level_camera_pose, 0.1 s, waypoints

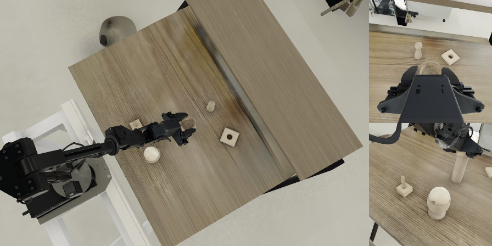R 4 831 143, 72 63 30, 49 -15 -86, 40. Camera 930, 0 98 18, 100 0 0
R501708286572563530549485414040

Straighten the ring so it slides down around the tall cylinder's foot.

R501709285575558531542493410034
